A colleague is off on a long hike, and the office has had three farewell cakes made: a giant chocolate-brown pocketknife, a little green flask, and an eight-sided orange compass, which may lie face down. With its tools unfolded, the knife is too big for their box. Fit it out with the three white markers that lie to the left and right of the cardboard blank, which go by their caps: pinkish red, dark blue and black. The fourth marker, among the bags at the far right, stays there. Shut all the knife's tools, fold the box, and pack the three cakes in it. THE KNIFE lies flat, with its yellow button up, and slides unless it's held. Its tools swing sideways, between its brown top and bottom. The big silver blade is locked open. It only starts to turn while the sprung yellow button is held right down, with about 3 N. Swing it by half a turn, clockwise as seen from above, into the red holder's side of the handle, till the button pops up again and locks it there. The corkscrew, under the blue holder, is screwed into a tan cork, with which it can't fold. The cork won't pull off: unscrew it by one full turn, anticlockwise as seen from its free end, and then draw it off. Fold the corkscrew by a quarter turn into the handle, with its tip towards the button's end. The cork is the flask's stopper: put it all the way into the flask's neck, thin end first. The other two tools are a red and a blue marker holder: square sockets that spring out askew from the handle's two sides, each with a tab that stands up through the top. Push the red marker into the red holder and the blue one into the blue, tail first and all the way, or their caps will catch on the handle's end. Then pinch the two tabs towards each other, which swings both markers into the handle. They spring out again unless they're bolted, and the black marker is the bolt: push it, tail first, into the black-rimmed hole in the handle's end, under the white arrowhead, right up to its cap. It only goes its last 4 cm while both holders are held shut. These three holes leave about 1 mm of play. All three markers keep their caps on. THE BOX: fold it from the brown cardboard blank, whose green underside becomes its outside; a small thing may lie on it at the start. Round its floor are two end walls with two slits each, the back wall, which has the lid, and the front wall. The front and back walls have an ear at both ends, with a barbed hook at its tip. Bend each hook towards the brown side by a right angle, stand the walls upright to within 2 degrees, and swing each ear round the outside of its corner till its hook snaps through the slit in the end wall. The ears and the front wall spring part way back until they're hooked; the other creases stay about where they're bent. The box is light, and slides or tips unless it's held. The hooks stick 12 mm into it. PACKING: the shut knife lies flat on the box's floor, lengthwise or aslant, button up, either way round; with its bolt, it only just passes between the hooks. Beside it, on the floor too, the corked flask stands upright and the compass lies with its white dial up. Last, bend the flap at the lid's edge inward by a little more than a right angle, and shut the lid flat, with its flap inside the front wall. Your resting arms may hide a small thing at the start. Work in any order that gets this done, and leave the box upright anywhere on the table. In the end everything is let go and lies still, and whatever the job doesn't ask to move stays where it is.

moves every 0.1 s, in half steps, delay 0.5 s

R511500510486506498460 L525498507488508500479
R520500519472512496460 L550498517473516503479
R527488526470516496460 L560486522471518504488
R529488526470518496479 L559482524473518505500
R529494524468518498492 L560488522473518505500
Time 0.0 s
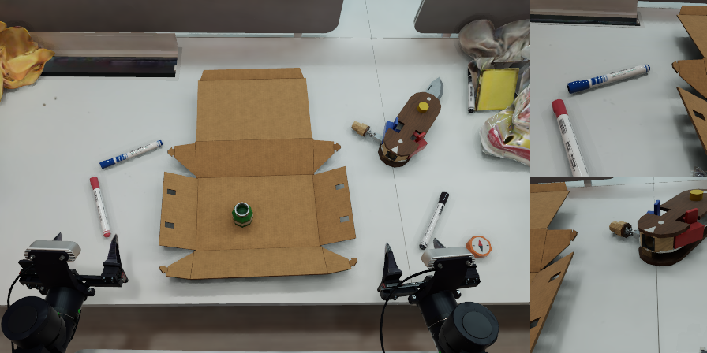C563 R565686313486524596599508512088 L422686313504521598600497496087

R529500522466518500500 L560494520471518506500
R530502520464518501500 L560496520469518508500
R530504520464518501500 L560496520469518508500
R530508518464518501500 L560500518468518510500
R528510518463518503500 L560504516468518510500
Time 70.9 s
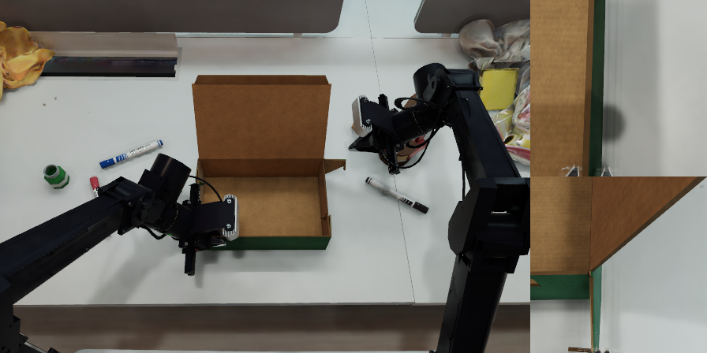C563 R541690363430571501500498600000 L480702317560580500501499400003

R489522476506500499500 L500510502
R499504447 L500510502
R503492446 L500510502
R494494457 L500510502
R485498460 L498510502
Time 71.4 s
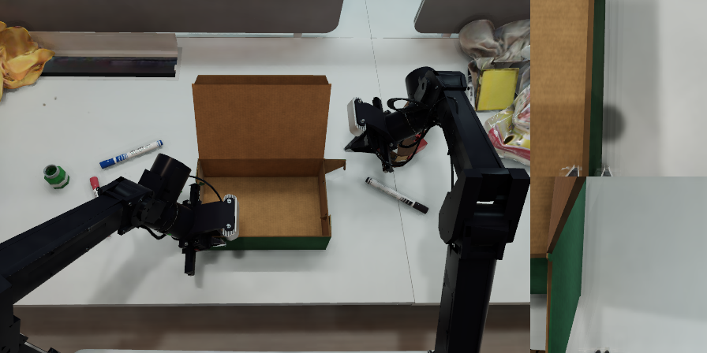C563 R539700365430571498500502600000 L480702317560580500501499400003

R478498469 L498510502
R469498476 L498510502
R453498486 L498510502
R441498490 L498510502
R458498496 L498510502
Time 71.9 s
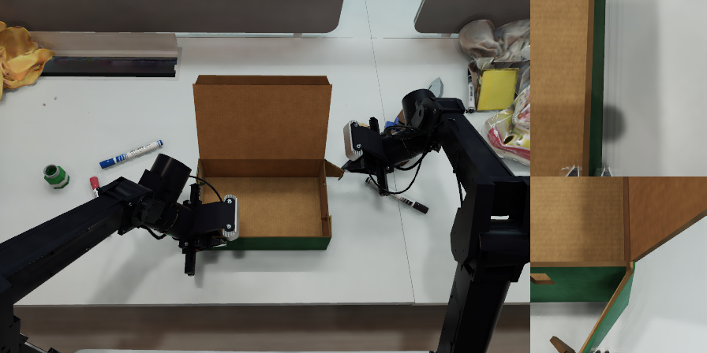C563 R537700353429571500500499600000 L480702316561580500500499400003

R472496496 L498510502
R473494492497496506500 L500510502
R475494493499496506500 L500510502
R501470478499496506500 L500510502
R529444465499496506500 L500510502
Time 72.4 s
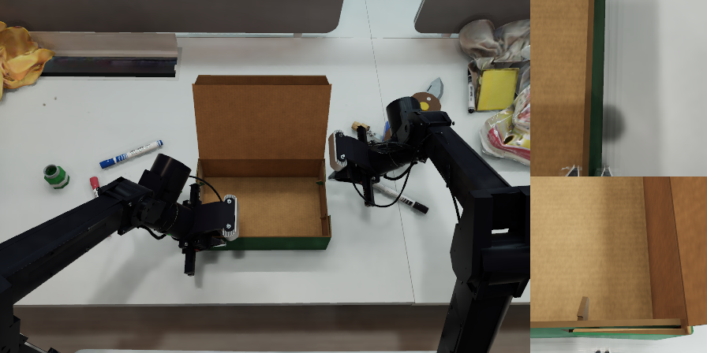C563 R531701350432573502502498600000 L480702317560580500501499400003

R534444460497496508500 L500510502
R530464470 L500510502
R519484476 L500510502
R515486480 L498510502
R512488485 L498510502
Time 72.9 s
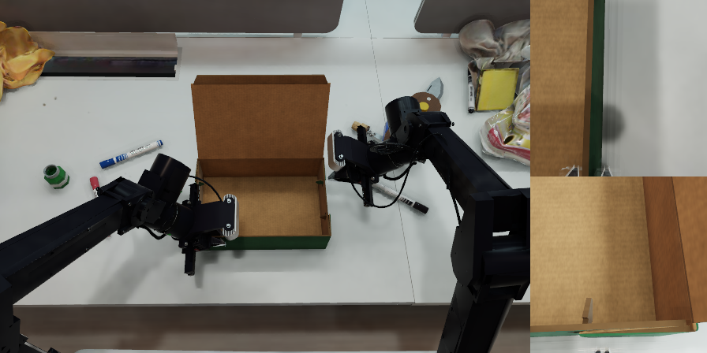C563 R531698348432573501501499600000 L480702317561580500501499400003

R512490487 L500510502
R510490489 L498510502
R510490489 L498510502
R510490489 L500510502
R507492491 L500510502
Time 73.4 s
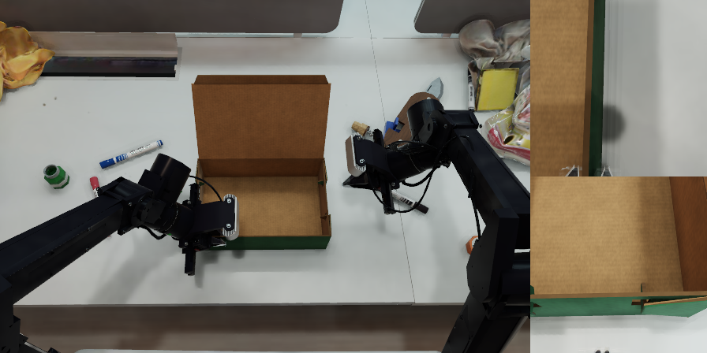C563 R537691342430571499500500600000 L480702317561580500501499400003

R504496497 L498510502
L498510502
L498510502
L500510502
L500510502
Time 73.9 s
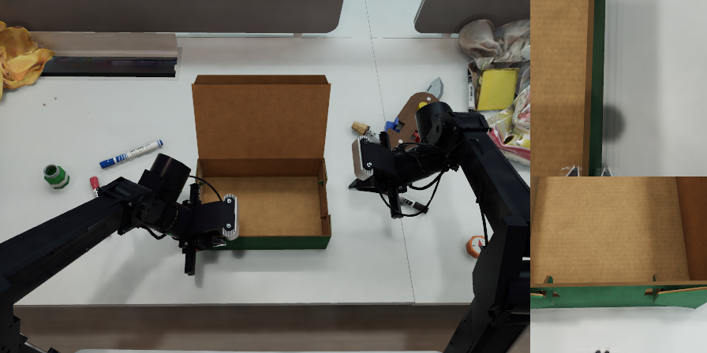C563 R539689339430571499499500600000 L480702317561580500501499400003

L498508502
L498510502
L498510502
R512494502501514496540 L494508531
R524490501501526494540 L490508561
R526490505501528494540 L486508561503498504498
R529496510499530492540 L481506564505498507498
R533496508497532492540 L480506574505498509498
R529496510497528492529 L479506566503496508498
R528498516497530492512 L479504566503498506498
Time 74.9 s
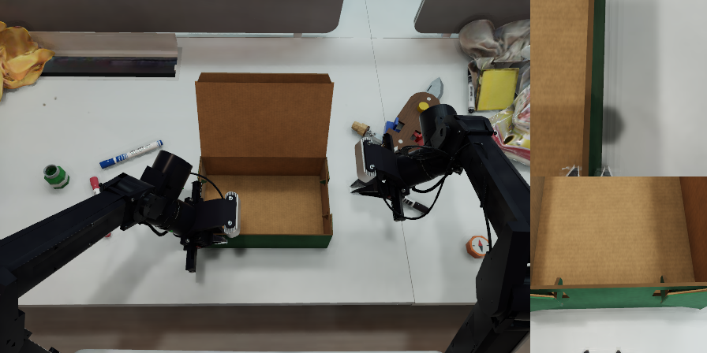C563 R541688338430571504506500600030 L481702321562579498499499400003

R532502518497534492500 L480502574503498506498
R530500520499530492500 L480502562503496506498
R527502524499530492500 L482502560503498506498
R529504528497534492500 L483502570503498506498
R527504526497530492500 L482502562503498506498
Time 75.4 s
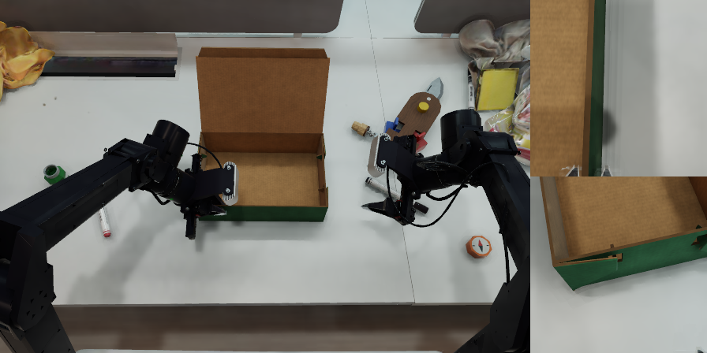C563 R546686339435574518527500596087 L479702335561579498499499400002

R527504528497532494500 L482500562503498506498
R526506530497534494500 L483500570503498506498
R524506529499530494500 L482500560503498504498
R524506531499532492500 L482498560
R524506533497536492500 L483498570
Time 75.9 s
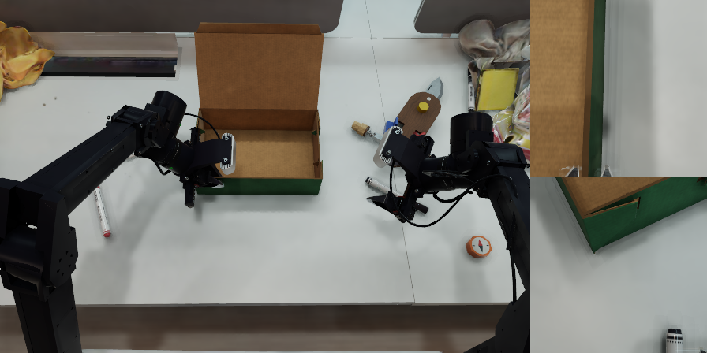C563 R552685343444577531548500588087 L477702350561579499500499400003

R522504531499530492500 L482498558
R524504533497534494500 L486498526
R527506538497540494500 L491498509
R530506544497546494500 L493498505501500504534
R532506547497546494500 L493498505501498504534
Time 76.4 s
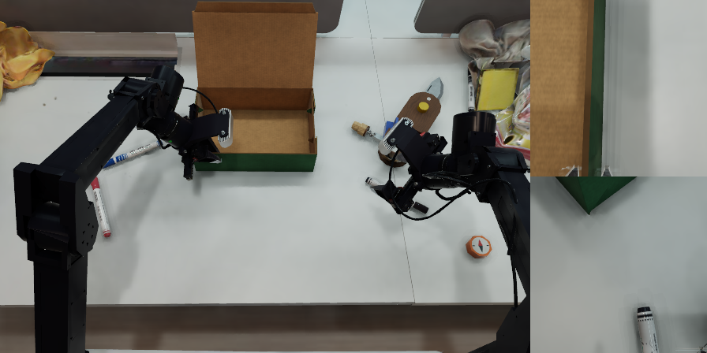C563 R556687348455580540567501574087 L475702366561580500500500400003

R529506542497542494500 L494468501501498504524
R525504538497538494500 L496436501502498502506
R524502535499534494500 L496418499
R519500527501524494500 L495448495
R519502527501524496500 L504468470494490497512
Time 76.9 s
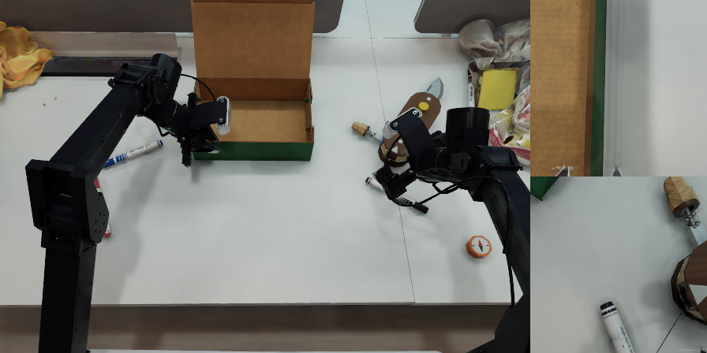C563 R561688355470583547585501552087 L474702369560580500499500400030

R520502533499530496500 L513468449495480489512
R522502533499532494500 L522448453504478484507
R524502531499532494500 L527434461511476481500
R526502532497534496500 L526444457507474481500
R524504529497532496500 L522448458504476482500
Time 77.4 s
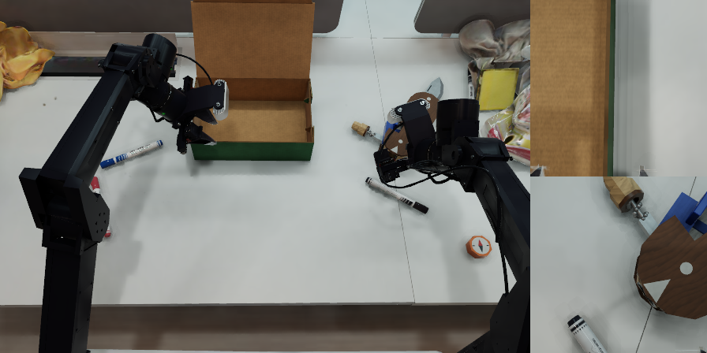C563 R565689360481585549594501534087 L473692368560580500501499400041

R522502529497534496500 L524446459506476483500
R524504529497536496500 L524448453506476483500
R524502529499534496500 L524450455506476483500
R525504527499534496500 L520454456508474485500
R524502529499534496500 L518458452508472485500
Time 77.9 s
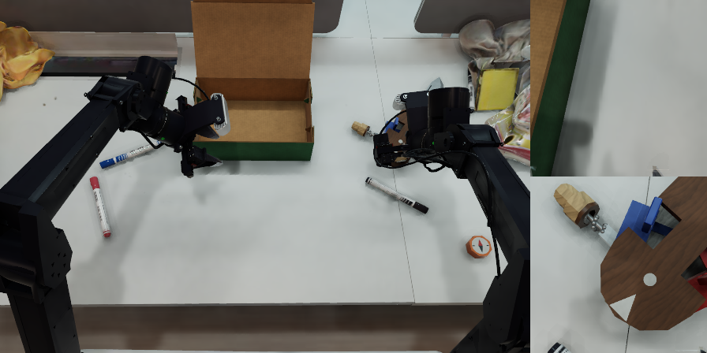C563 R568690366493587549599501512087 L478682354567573512518500402048

R523502527497532496500 L520460456508474485500
R525502527497534496500 L520464456510472485500
R527504528497534496500 L520470452510470485500
R525504523499532496500 L520470454510472485500
R525502523499534496500 L520474456510472485500
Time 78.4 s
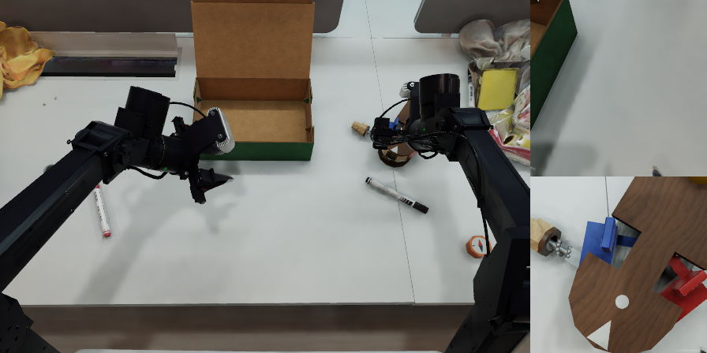C563 R571691371504589545599502489087 L483673339572565525533499406048

R525502527499536496500 L519480450512470483500
R525502525497532496500 L518482454512472485500
R525504523497532496500 L518482456512470483500
R525504522497534496500 L516486454512470483500
R526504520499532496500 L514488457510470483500
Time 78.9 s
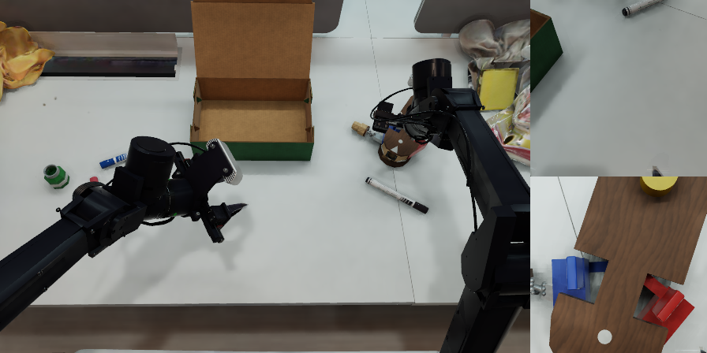C563 R575692377512591540595502467087 L489669324573556540548500413048

R521502513499522496500 L506484483508476487500
R515498508501512494500 L506484489508480489500
R512496504501508492500 L506486483510482489500
R511496506503506492500 L507488481508482489500
R513498506503504492500 L504486488508482489500
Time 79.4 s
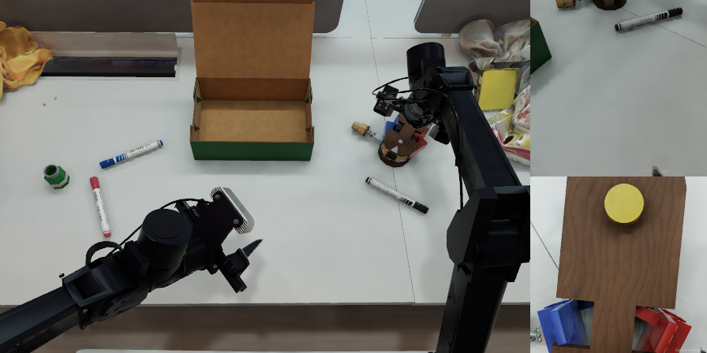C563 R578694382519593533585501447087 L494670309569547555562502421048

R511498506503504492500 L501484494506484489500
R511498508503504492500 L501484496505488491500
R511496508503504492500 L501484496505488491500
R511496508503504492500 L501486494505488491500
R511498506503504492500 L501488496505488491500
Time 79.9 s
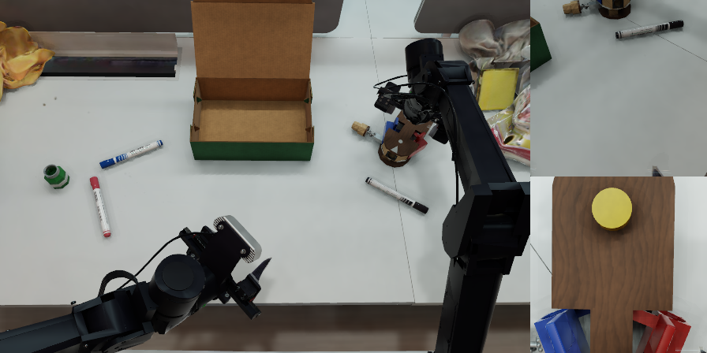C563 R578694382519593531583501444087 L497670303566542562568502427048

R511498506503504492500 L500488498503488492500
R511498506503504492500 L497488504503490494500
R511496508503504492500 L497486508503492494500
R511496508503504492500 L497486508503494494500
R511496508503504492500 L497486508503494494500
